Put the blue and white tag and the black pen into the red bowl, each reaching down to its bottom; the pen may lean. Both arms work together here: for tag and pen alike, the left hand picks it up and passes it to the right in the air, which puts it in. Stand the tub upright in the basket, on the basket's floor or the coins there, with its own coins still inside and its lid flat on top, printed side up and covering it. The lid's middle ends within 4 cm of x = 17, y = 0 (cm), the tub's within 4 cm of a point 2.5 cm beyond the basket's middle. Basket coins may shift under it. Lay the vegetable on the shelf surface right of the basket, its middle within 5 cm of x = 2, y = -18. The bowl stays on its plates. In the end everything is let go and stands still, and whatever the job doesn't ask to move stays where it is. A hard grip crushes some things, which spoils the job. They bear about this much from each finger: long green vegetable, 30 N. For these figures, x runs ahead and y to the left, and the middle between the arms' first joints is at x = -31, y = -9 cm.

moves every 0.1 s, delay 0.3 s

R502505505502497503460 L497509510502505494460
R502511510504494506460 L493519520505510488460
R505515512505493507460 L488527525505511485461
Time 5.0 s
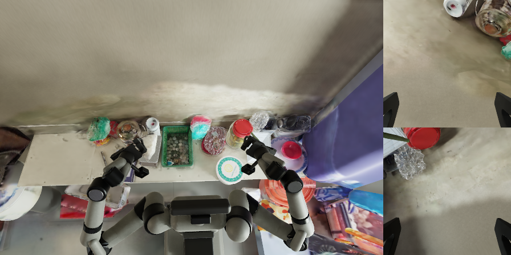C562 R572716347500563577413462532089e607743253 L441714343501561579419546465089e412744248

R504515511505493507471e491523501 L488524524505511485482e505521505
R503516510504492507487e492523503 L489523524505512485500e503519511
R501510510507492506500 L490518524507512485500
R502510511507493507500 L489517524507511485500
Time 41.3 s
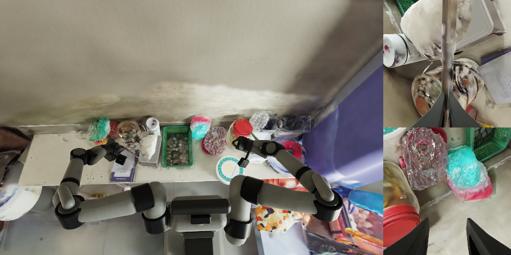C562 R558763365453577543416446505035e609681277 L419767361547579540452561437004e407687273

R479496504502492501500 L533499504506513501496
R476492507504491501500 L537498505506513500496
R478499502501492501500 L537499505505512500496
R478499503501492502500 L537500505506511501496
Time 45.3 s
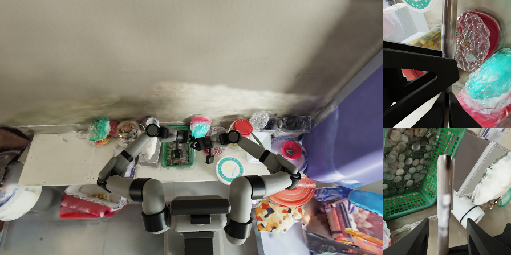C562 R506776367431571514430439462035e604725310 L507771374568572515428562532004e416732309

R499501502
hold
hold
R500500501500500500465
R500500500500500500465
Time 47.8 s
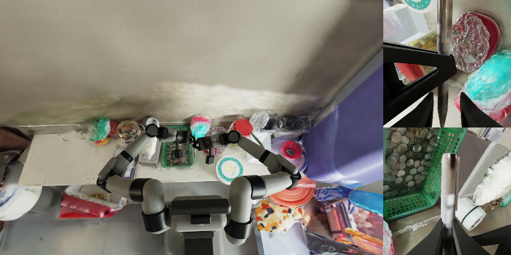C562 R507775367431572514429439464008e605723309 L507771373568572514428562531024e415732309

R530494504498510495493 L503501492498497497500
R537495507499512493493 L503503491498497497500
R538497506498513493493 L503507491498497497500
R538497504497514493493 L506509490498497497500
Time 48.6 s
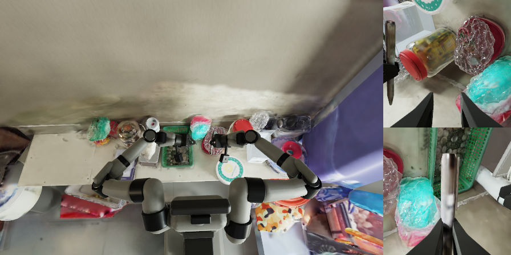C562 R533769369447581525415448486008e612703295 L508771368572567516431568524024e412732304

R537500503497513493493 L505511491498497498500
R538498504497513493493 L506511491498497498500
R538496506498512493493 L507510489498498497500
R538496507498513493493 L506510490498497497500
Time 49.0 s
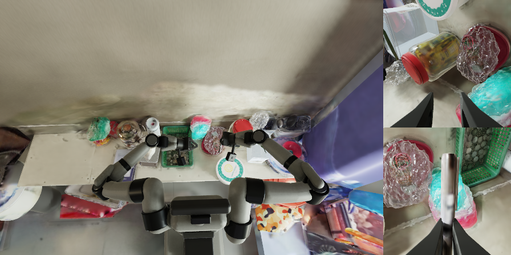C562 R545768370457585530411455502008e612697290 L510774365574565517433571520024e411735301

R539497506497514492493 L507510490498497497500
R537496505498513493493 L507510490498498498500
R537495505498513493493 L507510490498498498500
R540496504497514493493 L508509490499497497500
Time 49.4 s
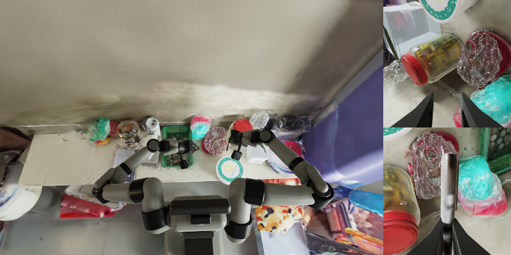C562 R559766372471590532408464518008e612692286 L513777362576562518435575515024e411738299

R538496505498513493493 L507509490499497497500
R538496505498513493493 L507510489498498497500
R539496504498513493493 L507509490498498497500
R537496505498513493493 L507508490498498498500
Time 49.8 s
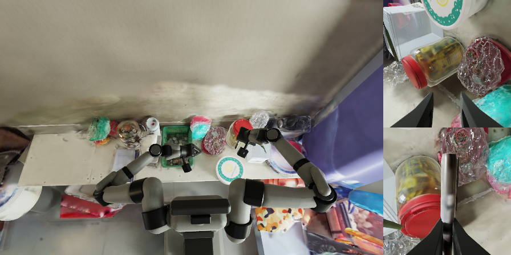C562 R573765374484593533410473534008e611689283 L516780358578560520438578511024e411741296

R537496504498513494493 L508507490498497498500
R538497504498513494493 L508508491499497497500e500501496
R541496504498513493493 L507509490499498497500e500500497
R540498503499513494493 L505509491499498498500
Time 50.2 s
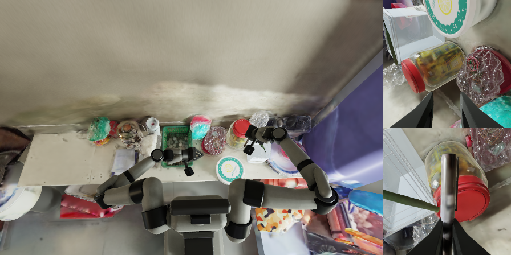C562 R585765375497595531415481549008e611687282 L519783356579557521441580506024e411744294

R540501502499512495493 L505506496500497498500
R543504501498513495493 L507508491498497497500
R528503501499509497493 L506505492
R525506499499508498493 L505505493499499498500e500498500
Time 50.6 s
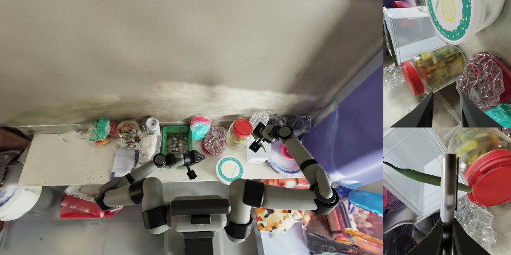C562 R600764377509595530422488562008e611687281 L521786353580555523443582503024e412745293

R531508499499510498493 L507505493500498498500e500498501
R541510499499512497493 L507506493499498498500
R526507499499508498493 L502505499
R523509499499507499493 L504506495499498498500
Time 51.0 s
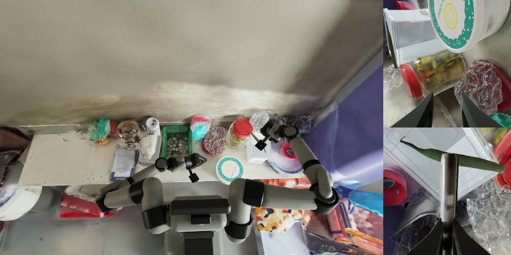C562 R612766377516595527431492571008e611688282 L525788348582552523446584499024e412747291

R529511500500508499493 L506508493499497498500
R539514498500511498493 L508509489498497497500e502503498
R524510499500507499493 L505505493e501498502
R522510500500506500493 L504505496500499499500
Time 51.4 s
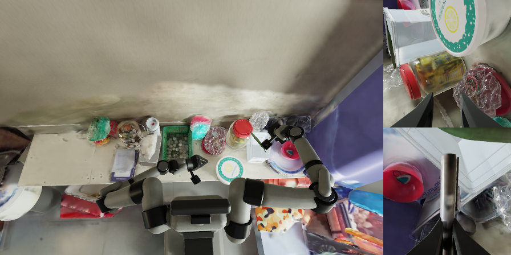C562 R624769377521595523439494579008e612689283 L526791347582552525448585496024e413748290

R528512501501507499493 L503506500501497499500
R537516497500510499493 L506508494499497497500
R523512497500506499493 L505507492499499498500
R522511500500506500493 L505506494499498498500e502500502
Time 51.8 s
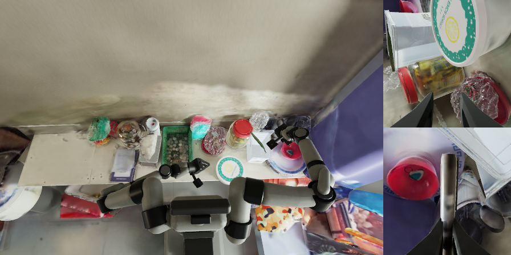C562 R634774377524595521447494585008e612692285 L528792345583549527451587493024e413749290

R528512500501508500493 L506507494499497498500e502500502
R535516497500509499493 L506507493499498498500
R522513497499506499493e506515503 L504504498
R516510500500504500493e506515502 L504505496500499498500
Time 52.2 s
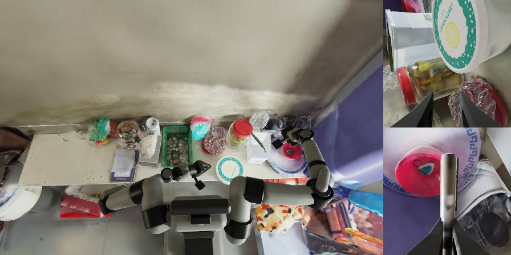C562 R645778376527594519456494590008e613696287 L530795341584547527454588488024e414751289

R515514492498504500493 L504506495
R521519485496506499493 L503506495499498499500
R515511494498504500493 L503504496e501498503
R511505500500503500493 L503503496e501496505
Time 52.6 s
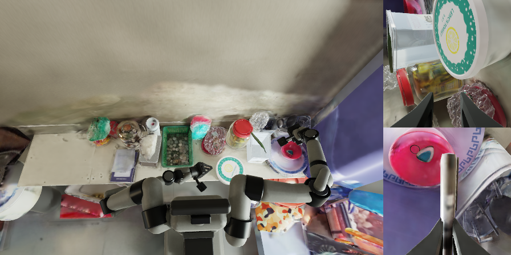C562 R653781377529594519463493592008e614701289 L532796340584545529456589488024e415752289

R510503499 L502501499501500499500
R509506497499502499493 L500500503
R508505498499502500493 L501502501
R508504498499502500493 L501502501501499500500
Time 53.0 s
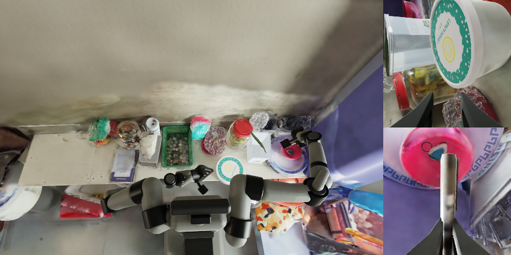C562 R658784376529594517467493594008e615705290 L533798338585545529458589485024e416752289

R508504497499502499493 L501502500
R505504497 L501502498e500496505
R503502498 L501502498e500496505
R503501499
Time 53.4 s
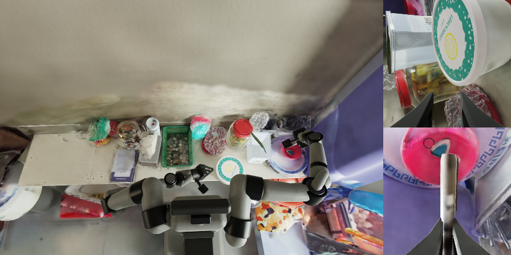C562 R661785376530594516469494595008e615706291 L533798339584544530458590486024e416752289

R503500499 L499499504
R503500499 L499499504
R503500498 L499500504
R502501498 L499500503
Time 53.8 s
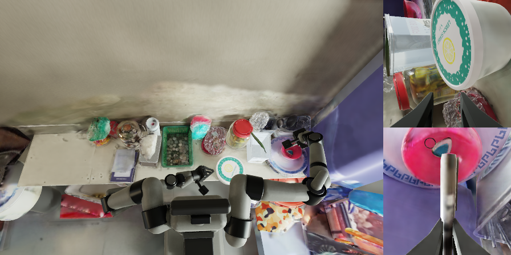C562 R661786376530594516469494595008e615707291 L534799337585544530458590485024e416751290

R502501499
hold
hold
hold
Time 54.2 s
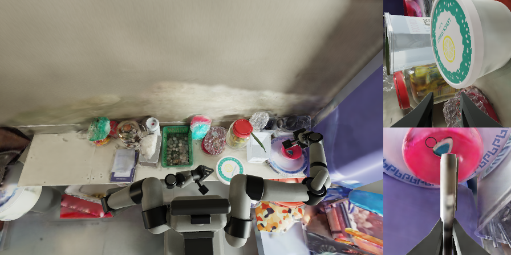C562 R661786375530594515469494595008e615707291 L534799338584544530458590485024e416751290

hold
R499515499 L504506500501500495495
R499530499 L507513499502500491495
R498539498 L508519496502500491500
R498540499 L510518492502501491500
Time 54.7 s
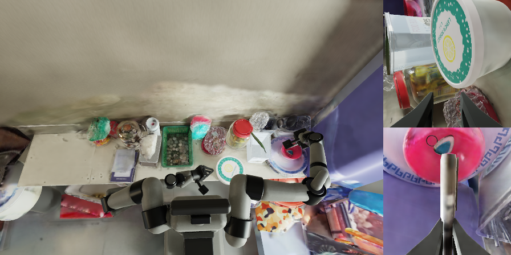C562 R662786375531594515469495595008e615709292 L534798339586541531461591487024e417753290

R500536501 L510517495502501490500
R501533502 L509517495502501491500
R499522501 L507510495501500495500
R499518502 L509508496500500495500e511517490
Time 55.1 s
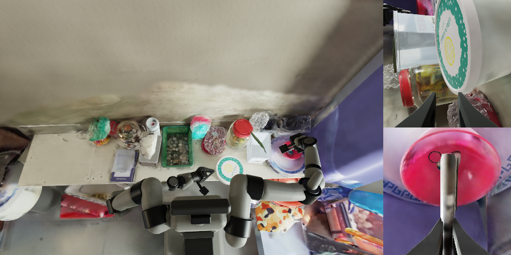C562 R662801374531594514469496595008e615717294 L536805339590528533473596491020e421759288

R502515504 L510509498501501495500e514519489
R503515504e496522504 L511512496500501495500
R498514502e497518502 L509508493499501496500
R498514500 L507504497
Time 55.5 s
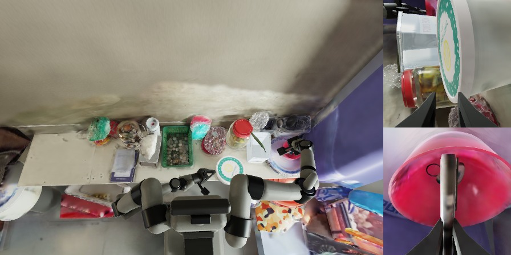C562 R664809375532594514470496595008e614724295 L539809340591521535480598494020e425765286

R501512498 L506502499
R500509501 L506502498e506509491
R500507503 L505502497e506509489
R501506504 L506503496
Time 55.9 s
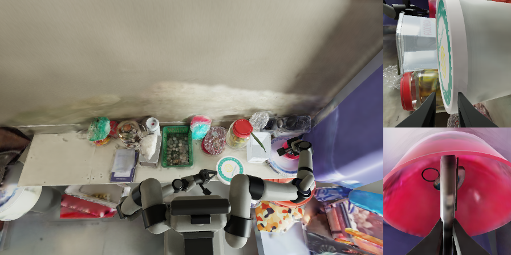C562 R664815375531594514470496595008e612730297 L542811340592517534484599494020e429769284

R501505505 L508501495
R499502507 L506501497
R499499506 L503502496
R499497505 L502503495e502503494
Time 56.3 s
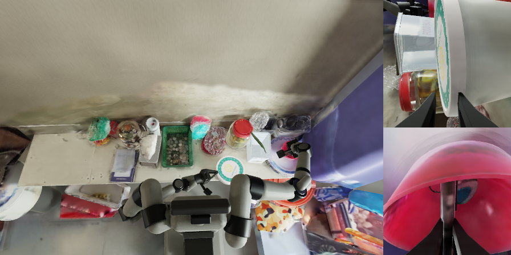C562 R665819374531594512470497595008e611733298 L543811340592517535484599494020e431771283

R499496505 L502503495e502503494
R499496505 L502503496
R499497504 L503500496
R500498503 L502500497
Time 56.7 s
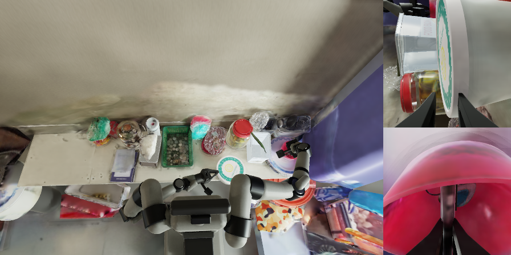C562 R665820374531594513470497595008e610734299 L543812340592517535484598494020e431772282

L501500498
L501501498
hold
hold
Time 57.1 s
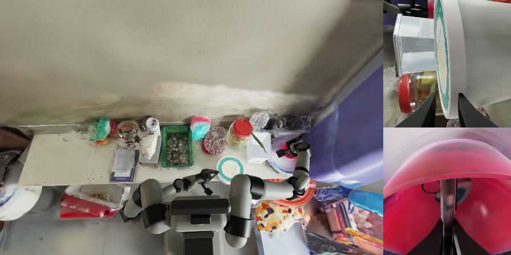C562 R665819375530594514470496595008e610734299 L544812340592518534484598494020e432772282

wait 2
R500500500500500501515 L500501500
R500500500500500500515 L500503500
R500500500500501500512 L500503500500500500480
L500501500501500500480
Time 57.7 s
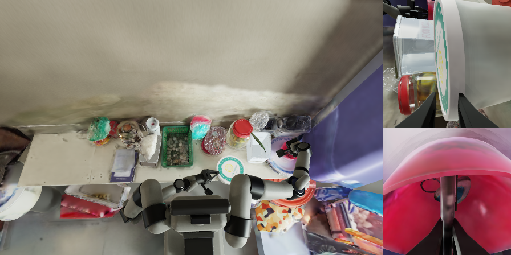C562 R664819375530594514470495595009e610734300 L544812339592518534484598494020e432772282

R502500498 L499502500500500500492
L498502500
R501501498 L498502500
L499502500
